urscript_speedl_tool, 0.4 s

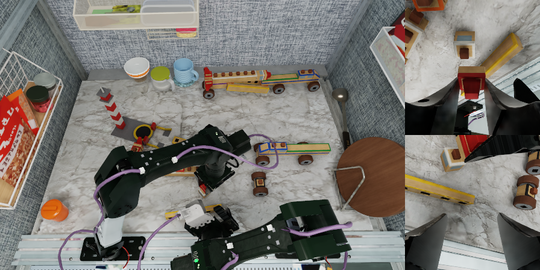R 29 780 200, -3 46 89, 82 -50 29, 69. L -5 770 288, 0 100 2, 63 2 -78, 31. Camera 859, -2 84 54, 100 2 0

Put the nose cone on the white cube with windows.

speedl(in_tool([0.000, 0.000, 0.000, 0.00, 0.00, 0.00]), a=5) # right
rq_move(44) # right
speedl(in_tool([0.000, -0.004, 0.029, 0.00, 0.00, 0.00]), a=5) # left
rq_move(255) # left
